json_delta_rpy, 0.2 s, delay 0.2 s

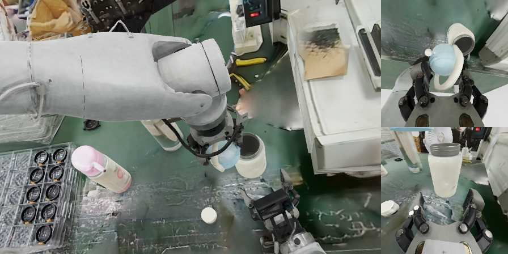R 366 -159 51, 87 50 -4, 50 -87 0, 100. L 387 -86 190, -1 -1 -100, 41 -91 1, 66. Camera 147 -205 759, 43 29 -85, 14 -96 -26

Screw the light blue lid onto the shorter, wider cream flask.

{"left": {"grip": 0.21}}
